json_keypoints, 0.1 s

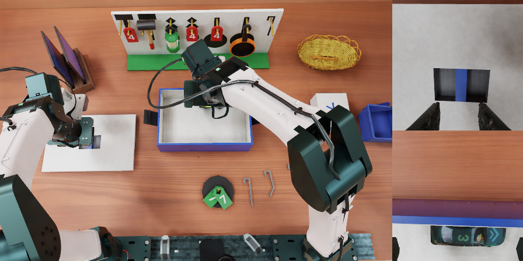R 393 -6 72, 31 4 -95, 0 -100 -5, 95. L 286 332 69, 14 4 -99, 2 -100 -4, 33. Camera 56 26 795, 32 1 -95, -1 -100 -1
{"right": {"points": [355.8, -11.8, 186.1, 392.5, 51.1, 74.7, 392.8, -64.1, 69.4]}, "left": {"points": [268.8, 327.6, 187.8, 286.1, 305.7, 68.1, 285.3, 358.9, 70.1]}}

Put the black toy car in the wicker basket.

{"right": {"points": [365.0, -14.1, 162.0, 397.4, 44.6, 47.0, 396.5, -70.8, 45.7]}, "left": {"points": [268.7, 327.3, 187.8, 285.8, 305.9, 68.0, 285.0, 358.1, 70.0]}}
